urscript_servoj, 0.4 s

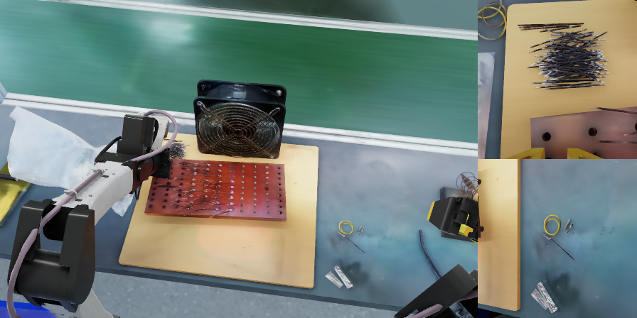R joints -49 99 96 -90 -40 -42, 279 -385 226, 47 46 -76, 0 -86 -52, 94. L joints -2 95 58 -14 0 0, 428 220 97, 63 -1 -78, -2 -100 -1, 9. Camera -116 -44 968, 54 7 -84, 13 -99 0
servoj([-0.8569, 1.7349, 1.6760, -1.5647, -0.7054, -0.7294]) # right
rq_move(0) # right
servoj([-0.0331, 1.6629, 1.0189, -0.2483, -0.0041, -0.0015]) # left
rq_move(231) # left

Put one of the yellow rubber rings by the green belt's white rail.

servoj([0.0775, 1.8094, 1.1587, -0.2242, 0.1159, 0.1247]) # left
rq_move(250) # left
